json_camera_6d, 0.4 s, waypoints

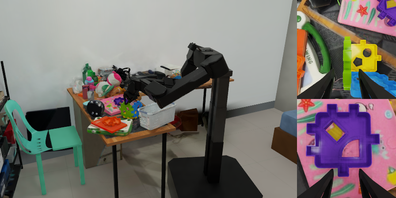R -159 7 2181, -56 79 25, -36 -51 78, 44. L -148 25 1924, -36 78 52, 55 -28 79, 42. Camera 809, 0 -94 -34
{"right": {"position": [-0.159, 0.007, 2.181], "rotation": [-0.742, -0.349, -0.573, -0.361, -0.511, 0.780], "gripper": 0.044}, "left": {"position": [-0.148, 0.025, 1.924], "rotation": [-0.759, -0.565, 0.325, 0.545, -0.278, 0.791], "gripper": 0.042}}

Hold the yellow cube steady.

{"right": {"position": [-0.160, 0.010, 2.180], "rotation": [-0.742, -0.353, -0.569, -0.361, -0.504, 0.784], "gripper": 0.029}, "left": {"position": [-0.145, 0.029, 1.925], "rotation": [-0.762, -0.559, 0.327, 0.545, -0.283, 0.789], "gripper": 0.028}}
